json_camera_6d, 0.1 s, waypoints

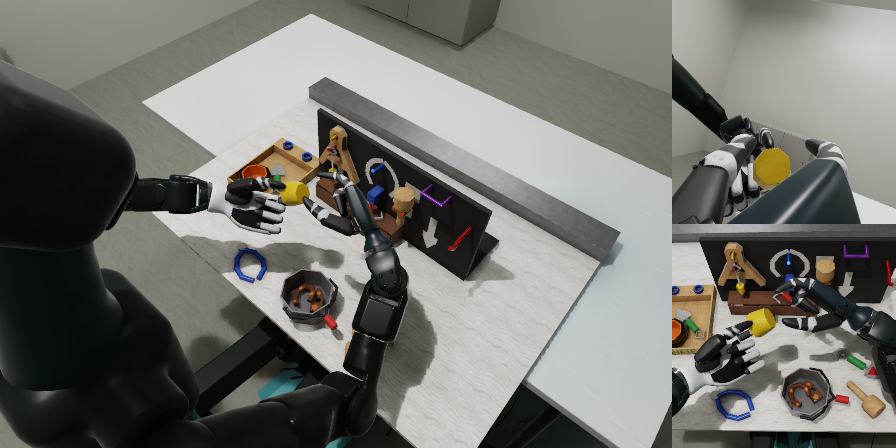R -42 -72 888, -88 -47 1, 45 -84 30, 48, tips -5 58 202, 1 119 199, -12 80 139, -35 88 135, -57 99 133. L -86 -59 935, 78 -26 -57, 62 36 69, 45, tips -17 74 181, -7 170 173, 5 111 123, 28 117 119, 51 127 115. Camera 942, 0 -63 -77
{"right": {"position": [-0.042, -0.072, 0.888], "rotation": [0.134, -0.274, -0.952, 0.450, -0.839, 0.305], "gripper": 0.048, "thumb": [-0.005, 0.058, 0.202], "index": [0.001, 0.119, 0.199], "middle": [-0.012, 0.080, 0.139], "ring": [-0.035, 0.088, 0.135], "little": [-0.057, 0.099, 0.133]}, "left": {"position": [-0.086, -0.059, 0.935], "rotation": [-0.029, 0.897, -0.441, 0.625, 0.361, 0.692], "gripper": 0.045, "thumb": [-0.017, 0.074, 0.181], "index": [-0.007, 0.170, 0.173], "middle": [0.005, 0.111, 0.123], "ring": [0.028, 0.117, 0.119], "little": [0.051, 0.127, 0.115]}}

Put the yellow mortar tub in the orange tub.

{"right": {"position": [-0.013, -0.040, 0.868], "rotation": [0.128, -0.269, -0.955, 0.448, -0.843, 0.297], "gripper": 0.054, "thumb": [-0.005, 0.058, 0.202], "index": [0.001, 0.119, 0.199], "middle": [-0.012, 0.080, 0.139], "ring": [-0.035, 0.088, 0.135], "little": [-0.057, 0.099, 0.133]}, "left": {"position": [-0.094, -0.070, 0.950], "rotation": [0.000, 0.952, -0.305, 0.641, 0.234, 0.731], "gripper": 0.000, "thumb": [-0.017, 0.073, 0.180], "index": [-0.007, 0.171, 0.173], "middle": [0.005, 0.111, 0.123], "ring": [0.028, 0.117, 0.119], "little": [0.051, 0.127, 0.115]}}
